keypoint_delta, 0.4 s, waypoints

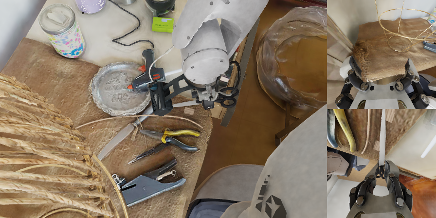R 93 728 318, 12 99 2, -17 0 99, 13. L -122 616 -251, -80 26 54, 55 -1 83, 126. Camera 766, -1 93 38, 100 1 0

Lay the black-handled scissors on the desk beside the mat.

R493467558486502507499502482
